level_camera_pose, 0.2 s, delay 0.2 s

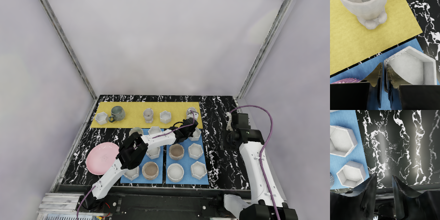R 288 702 349, 6 89 45, 99 -1 -13, 24. L 141 841 549, 36 55 75, 90 0 -43, 4. Camera 885, -2 76 65, 100 2 0
R572675337506589545599499487024 L535710387536555575590500457004

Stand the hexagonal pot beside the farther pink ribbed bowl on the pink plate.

R572676337506589545599499487024 L535697387536555575590501456000
